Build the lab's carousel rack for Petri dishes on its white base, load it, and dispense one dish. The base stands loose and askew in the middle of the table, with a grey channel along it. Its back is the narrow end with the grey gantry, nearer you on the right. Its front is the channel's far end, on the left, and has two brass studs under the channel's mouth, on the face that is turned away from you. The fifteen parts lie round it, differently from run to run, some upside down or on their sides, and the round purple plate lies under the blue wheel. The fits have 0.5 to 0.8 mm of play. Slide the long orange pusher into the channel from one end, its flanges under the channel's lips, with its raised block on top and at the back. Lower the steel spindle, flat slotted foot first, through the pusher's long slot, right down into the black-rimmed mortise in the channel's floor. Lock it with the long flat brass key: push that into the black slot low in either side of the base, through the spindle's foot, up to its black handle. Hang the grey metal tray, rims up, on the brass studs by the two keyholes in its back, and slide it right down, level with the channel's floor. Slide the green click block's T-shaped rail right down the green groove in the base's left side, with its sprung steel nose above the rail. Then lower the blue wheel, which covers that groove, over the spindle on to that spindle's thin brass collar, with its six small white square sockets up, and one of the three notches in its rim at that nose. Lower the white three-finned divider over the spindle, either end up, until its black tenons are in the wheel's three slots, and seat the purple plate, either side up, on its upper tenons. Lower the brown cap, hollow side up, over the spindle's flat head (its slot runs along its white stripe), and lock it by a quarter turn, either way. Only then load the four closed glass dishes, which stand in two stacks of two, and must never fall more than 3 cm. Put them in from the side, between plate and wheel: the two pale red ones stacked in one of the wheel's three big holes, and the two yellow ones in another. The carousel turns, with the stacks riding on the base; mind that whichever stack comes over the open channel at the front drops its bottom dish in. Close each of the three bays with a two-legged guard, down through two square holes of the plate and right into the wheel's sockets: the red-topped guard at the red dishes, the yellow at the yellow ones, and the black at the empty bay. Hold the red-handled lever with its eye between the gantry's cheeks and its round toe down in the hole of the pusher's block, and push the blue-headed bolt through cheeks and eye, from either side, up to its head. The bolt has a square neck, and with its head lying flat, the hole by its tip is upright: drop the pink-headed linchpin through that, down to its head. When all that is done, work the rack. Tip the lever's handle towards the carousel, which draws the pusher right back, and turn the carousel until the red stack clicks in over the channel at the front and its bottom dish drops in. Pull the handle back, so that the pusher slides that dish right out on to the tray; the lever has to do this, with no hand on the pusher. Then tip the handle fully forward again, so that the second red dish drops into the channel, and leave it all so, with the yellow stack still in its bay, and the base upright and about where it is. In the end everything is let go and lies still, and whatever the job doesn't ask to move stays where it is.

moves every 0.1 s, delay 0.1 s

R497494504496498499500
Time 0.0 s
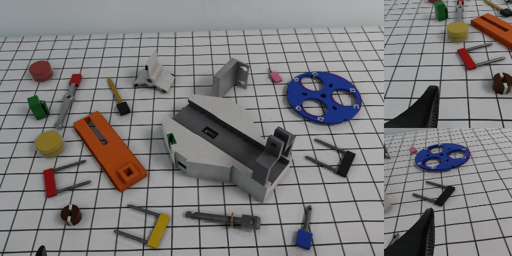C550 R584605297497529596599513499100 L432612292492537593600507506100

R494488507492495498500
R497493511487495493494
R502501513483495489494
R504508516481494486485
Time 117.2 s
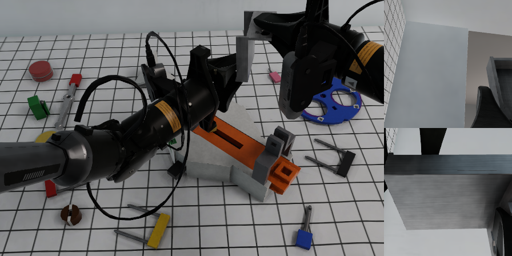C550 R519567355428512569491401508004 L515585355570499571491401508027

L505503507
L504503505
L503503503
L502503501
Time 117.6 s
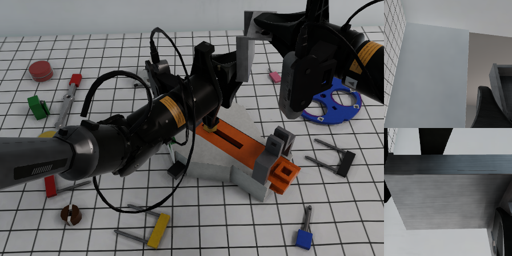C550 R519567355428512569491401508004 L516585356570500571491401508027

L501502500
L501502500
L501502500
hold
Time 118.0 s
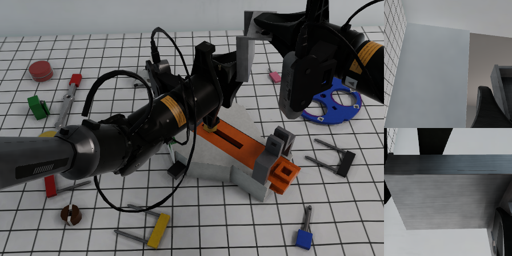C550 R519567355428512569491401508004 L516586357570500572492401509027

L500501500500500500473
L500500499500501500473
L500500499500501500486
hold
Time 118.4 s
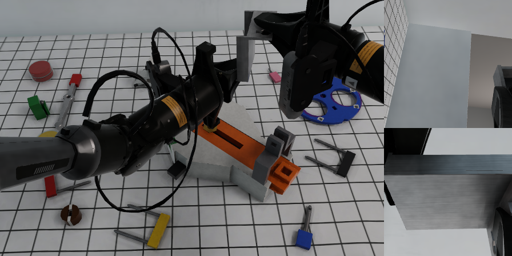C550 R519567355428512569491401508004 L517586357570501572492401509003

hold
hold
hold
hold
hold
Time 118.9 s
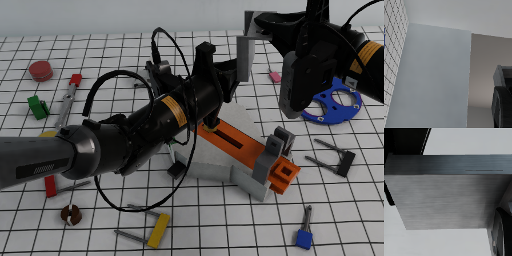C550 R519567356428512569492401508004 L517586357570501571492401510003

hold
R500500500500499499514
R500500500500499499512
R500500499500500500509
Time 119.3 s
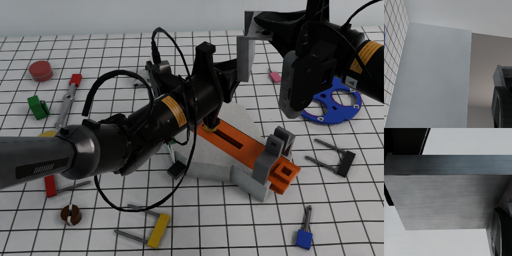C550 R519566356428511569492401508015 L517586357570501571491401510003

R500503499
R500504499
R501504499
R509503491 L497498503505500504498
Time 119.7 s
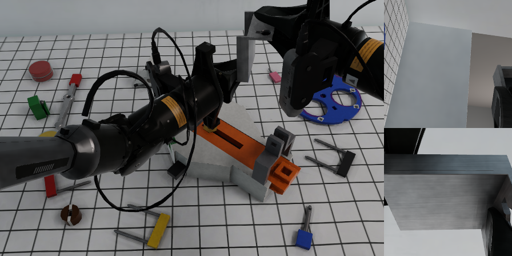C550 R519566356428511569492401507015 L517586357570501571491401510003

R517502483 L495496506508500507498
R523499476497499502500 L489485509514501510498
R527497474495499504500 L484473511518501512498
R518499481489497508500 L479463511521500512498
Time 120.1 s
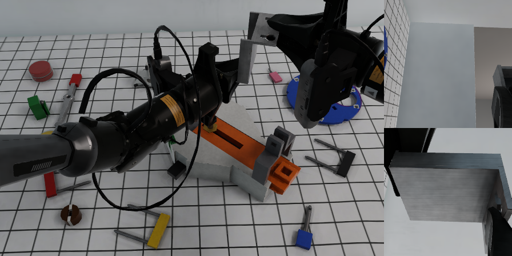C550 R525565349427511568494401510015 L516585357573500569502400498003

R508502489485496512500 L477456508522499512498
R501508495482496514500 L477454505523499512498
R499510498481496514500 L476455504522499513498
R500514500480497514500 L476459504522498514498
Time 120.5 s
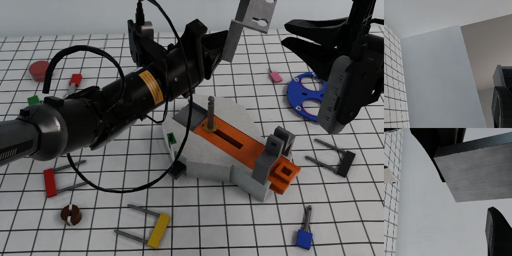C550 R527565345423511563507404525015 L509572358574495567516405474003

R501520501478497513500 L476462504521497514498
R503524503478498513500 L476467505520496515498
R505528505478499512500 L475471506519496516498
R509533508477500511500 L475479509518495517498
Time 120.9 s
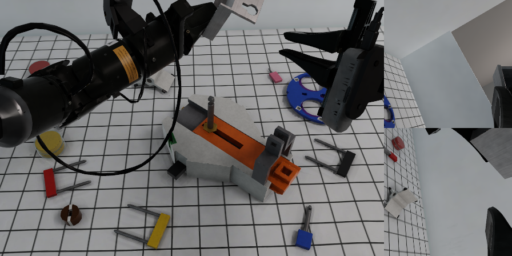C550 R527569345419513558519414546015 L503562359575493566532417454003

R511538510476501510500 L476485512517495518498
R514543512476503509500 L476494517516494519498
R515544513476504508500 L476501522514494520498
R517545513476504508500 L476511527512493521498
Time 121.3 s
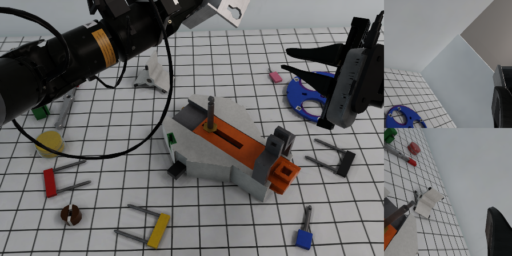C550 R530580348419518555529430565015 L496560362575497566549436441003

R517545512476505508500 L475521532510493521498
R512532508483503505500 L481519525506494514498
R510525505487503504500 L482522525504495513498
R509521504489502504500 L482524527504495513498
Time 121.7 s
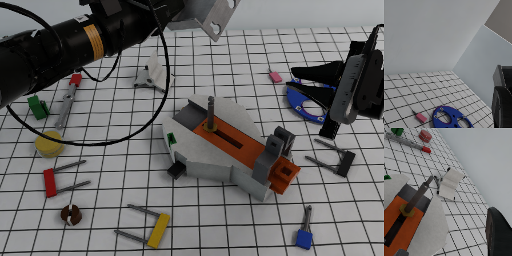C550 R534590351420524554536447577015 L491567369573506569562453438003

R509521504489502504500 L481527529504495514498
R508519503490502503500 L479531529503495514498
R506516502492502502500 L478533529502494513498
R505513501493501502500 L478534529502495513498
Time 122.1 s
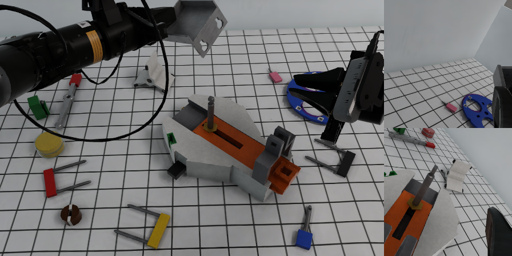C550 R536594352420526554540456580015 L487577376570515569570466437003

R504511501494501501500 L483524522501495509498
R504510500496501500500 L483524521500496509498
R503508501 L482527521500496509498
R503508501 L480532523501496511498
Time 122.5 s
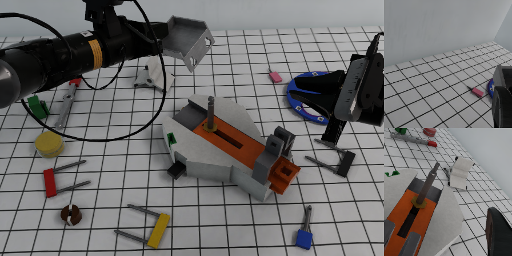C550 R536595352419526553540459582015 L484586380568522570573474437003

R503508501 L482525519500496508498
R503508501 L482527518500496508498
R503507501 L481528518500496508498
R502505501 L480534520500496510498
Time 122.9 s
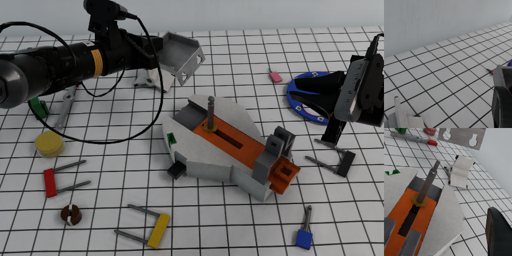C550 R537596352420527553541460582015 L480598385565530569575483436003

R502503500 L482526517500496508498
R501502500 L482528515500496507498
L482530515500497508498
L481534515500497509498
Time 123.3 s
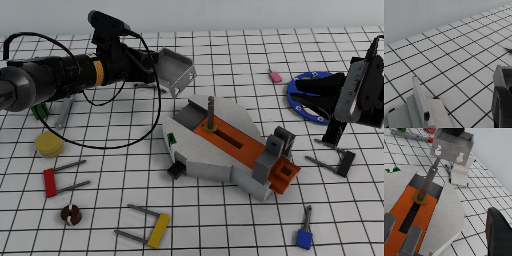C550 R537597352420527553541460582015 L477609388563537569576490436003

L483526513499496507498
L485523511499497506498
L487520509499497505498
L487519508500497505498
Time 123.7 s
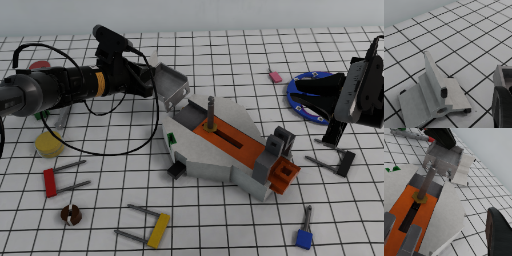C550 R537597352420527553541460582015 L474619389560543567576495435003

L487518508500497504498
L488514508500496504498
L490510506500496502498
L492506505500495501498
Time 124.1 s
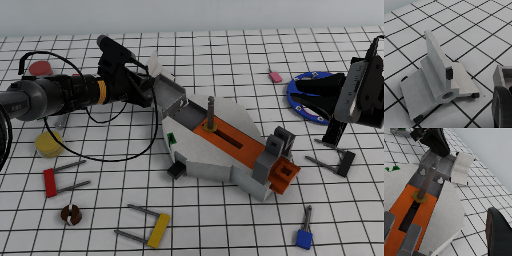C550 R537597352420528553541460582015 L473625389559546566575500434003

L494505504499496500498
L495507502498495500498
L495509501498495500497
L496508500498496501497
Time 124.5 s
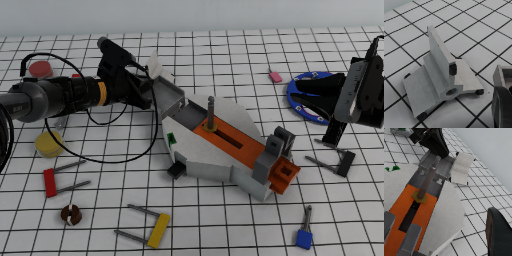C550 R537597352420528553541460582015 L472627389558547567575501434003

L497506501498496500497
L497504502498496499497
L496503502498496499498
L496502502498496499497
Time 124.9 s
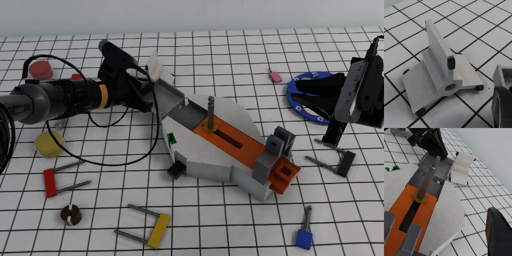C550 R537597352420528553541460582015 L473628389557548567575502434003

L496502502498496499497
L496502502498496499497
L496501502499496499497
L498500502499497499497
hold
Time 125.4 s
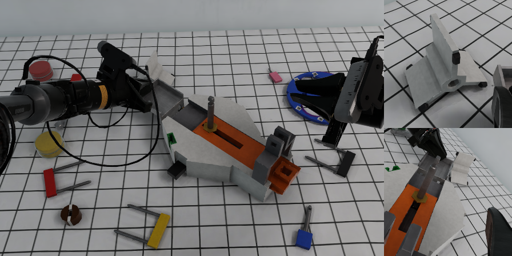C550 R537597352420528553541460582015 L472628389556548568577501436003

hold
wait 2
L502497499
L504495498501501500497
L505495497
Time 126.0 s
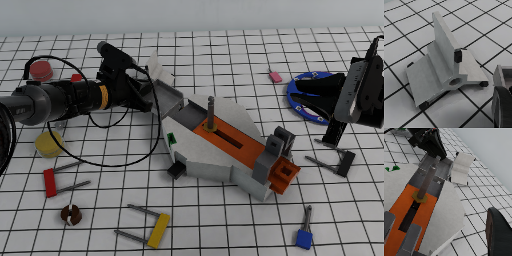C550 R537597352420528553541460582015 L472629389555548568578500437003

L505496496
L503496496
L501497497
L500496499
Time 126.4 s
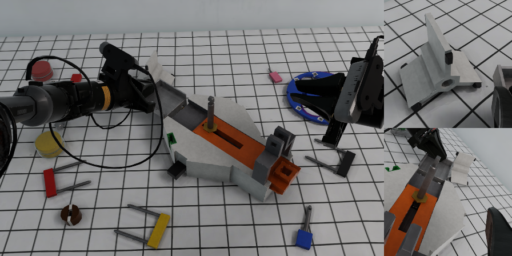C550 R537597352420528553541460582015 L473628388556548568577499437003

L500495500
L501496501
L502497501
L502499501
hold
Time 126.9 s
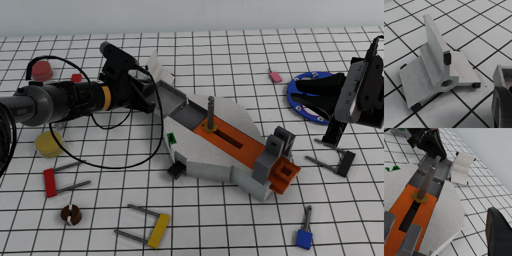C550 R537597352420528553541460582015 L473628388555548568577500437003

L501499500
L500499499
L500498499
L499498498
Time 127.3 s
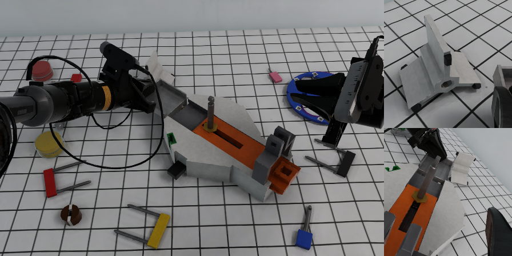C550 R537597352420528553541460582015 L473628388555548568578500437003

L501498499499501501497
L503498500498501502497
L503497499500501501497
L503495498502501499497
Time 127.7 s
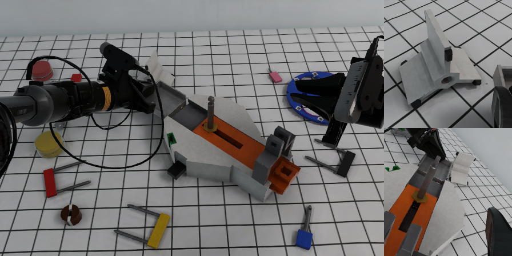C550 R537597352420528553541460582015 L473629388555550567578499437003

L503495498504502498497
L503495497505501497497
L505495497503502498497
L506496496
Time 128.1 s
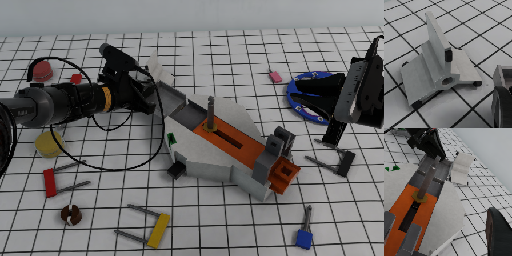C550 R537597352420528553541460582015 L473629388554548569578501438003

L507496496500502499497
L507496496499502500497
L506498495500501499497
L505500494501501498497
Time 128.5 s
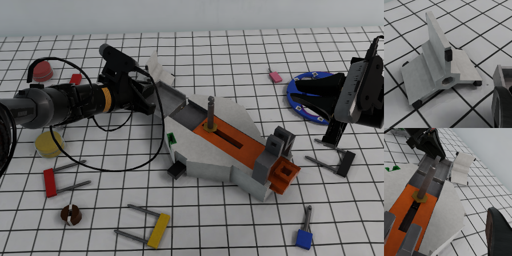C550 R537597352420528553541460582015 L473629388554548569579500438003

L506500496501502499498
L508501498500504500497
L510500499499505501497
L510501500498505501497
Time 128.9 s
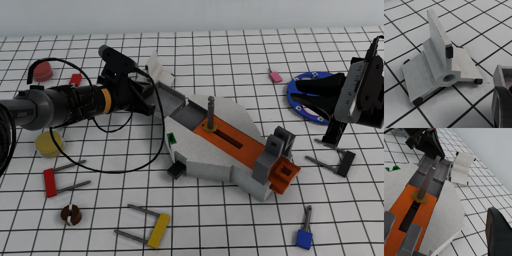C550 R537597352420528553541460582015 L473629387554548569579501438003

L509501499499504500497
L507502498
L506502497501502498497
L505503497502502498497
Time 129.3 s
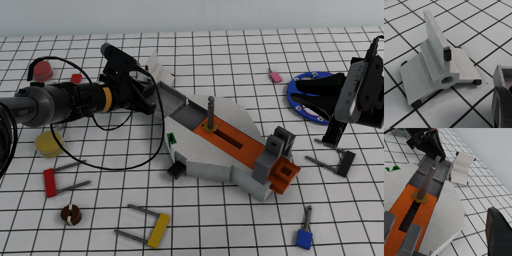C550 R537597352420528553541460582015 L473629388554549568578501437003

L504503496502501498497
L504504496502502498497
L505505497500502500497
L507506499498502502497
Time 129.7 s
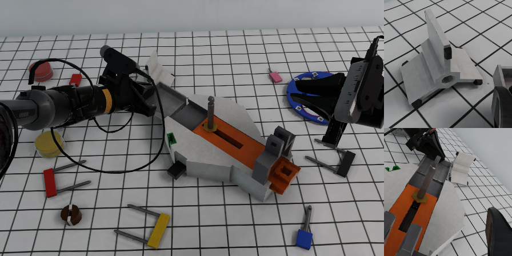C550 R537597352420528553541460582015 L473630388554547569578502438003

L506505499499502501497
L505504498
L505502498
L505501498
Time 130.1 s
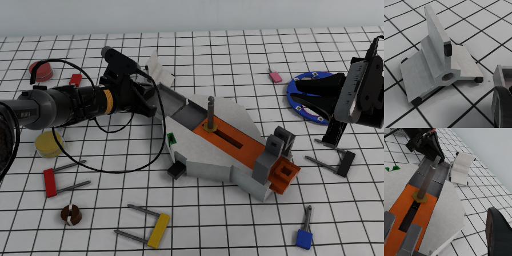C550 R537597352420528553541460582015 L473630388553549569578502438003

L505501498
L505501498
L505501498
L504501498
L504501498
L504501498
L504500498
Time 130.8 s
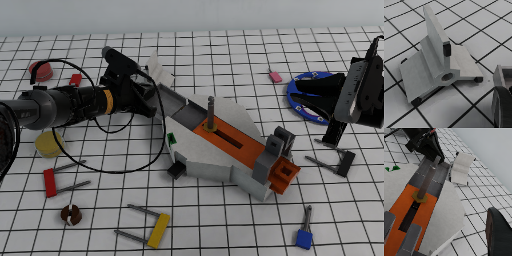C550 R537597352420528553541460582015 L473630388554549569578502437003

L503501498
L503501498
L503501498
L503501498
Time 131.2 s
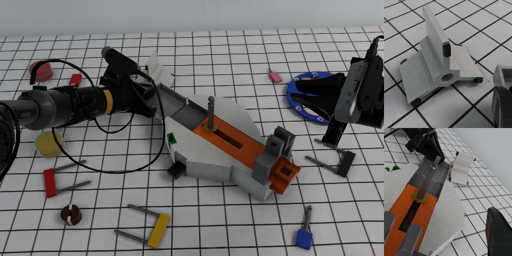C550 R537597352420528553541460582015 L473630388554549569578502437003

L503500499
L503501499
L502500499
L503500499
L502500499
L502500499
L502500499
L502500499
L502500499
L502500499
L501497499500500499497
L501494500
L500492500
L500490500500501498497
L499489501
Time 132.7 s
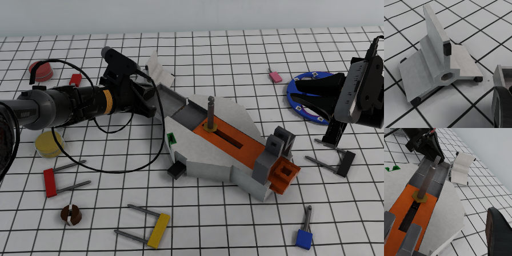C550 R537597352420528553541460582015 L473631387554549568578501437003

L499488502
L497488503
L496488505
L494488507
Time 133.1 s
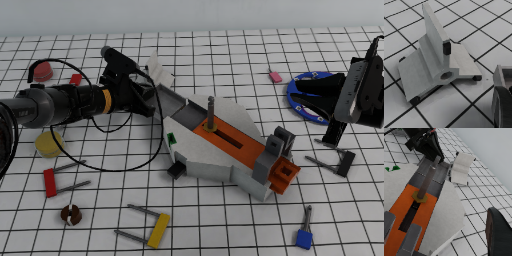C550 R537597352420528553541460582015 L473630387555550567577500436003

L492488508
L493488508
L493488507
L492489507502498499497
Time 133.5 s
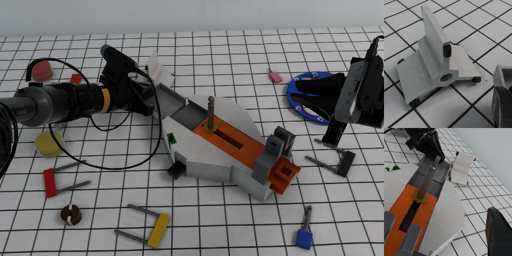C550 R537597352420528553541460582015 L473630388557550566576499435003

L492489507502497499497
L492489507502497499497
L492489507502498500497
L493489507502498500497
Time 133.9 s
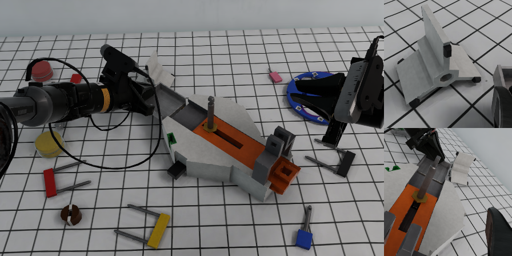C550 R537597352420528553541460582015 L473630388557549566576499435003

L493491506502498500497
L492495505502497501497
L491498504501497501497
L492500503501497502497
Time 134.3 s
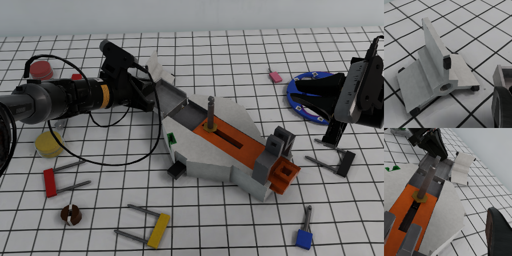C550 R537597352420528553541460582015 L474627389558547566576498435003

L492502503
L494503502
L495504501
L496503500
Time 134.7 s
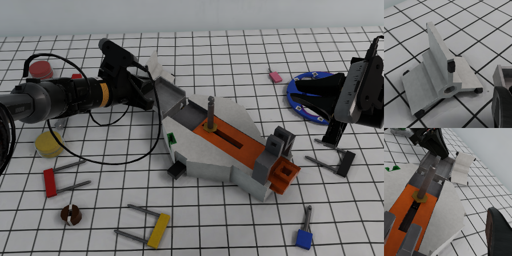C550 R537597352420528553541460582015 L473627389556548568577501436003

L498503500
L499502499
hold
hold
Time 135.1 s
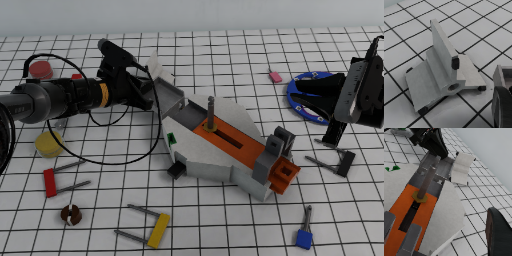C550 R537597352420528553541460582015 L472627389556548568577501436003

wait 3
L501500499
L503500498
L504500497
L505500496
